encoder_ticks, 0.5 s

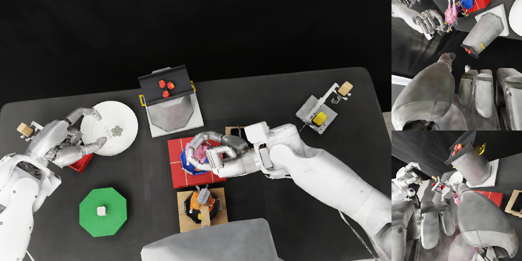R joints 45 -45 34 95 103 -50 -21, 441 -22 199, 72 69 -9, 69 -72 0, 30, tips -42 -76 198, -40 -115 198, -19 -77 100, 0 -79 94, 19 -84 81. L joints 28 -59 65 96 -77 17 5, 492 206 257, 13 -86 -50, 99 15 0, 45, tips -47 72 199, -45 125 199, -17 76 101, 2 78 95, 21 81 85. Camera 181 25 1073, 32 -5 -95, -16 -99 0
2556,1537,2433,3131,3218,1478,1805,30,-42,-76,198,-40,-115,198,-19,-77,100,0,-79,94,19,-84,81,2369,1377,2786,3141,1167,2239,2108,45,-47,72,199,-45,125,199,-17,76,101,2,78,95,21,81,85

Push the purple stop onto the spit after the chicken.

2587,1527,2377,3119,3222,1511,1781,15,-42,-75,198,-40,-114,198,-19,-77,100,0,-79,94,19,-84,81,2369,1377,2786,3141,1167,2239,2108,47,-47,72,199,-45,124,199,-17,76,101,2,78,95,21,81,85
